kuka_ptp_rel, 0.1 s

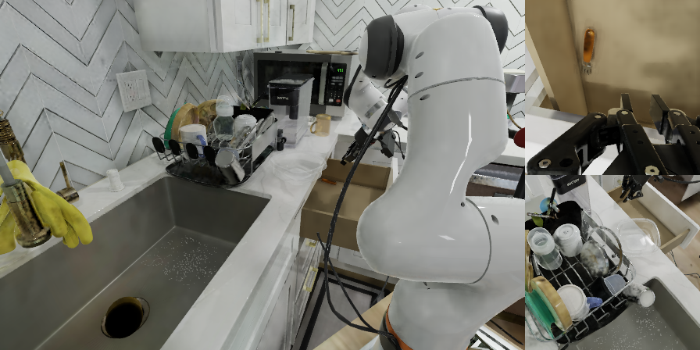R joints -36 32 -8 -101 53 142 -118, 578 -444 -29, 51 10 -85, -53 82 -22, 25. Camera -103 368 426, 75 -47 -46, -53 -85 0

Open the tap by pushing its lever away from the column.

PTP_REL {A1 1.12, A2 -3.45, A3 -0.62, A4 -2.25, A5 -2.62, A6 -1.71, A7 3.37}
GRIP(25.6)
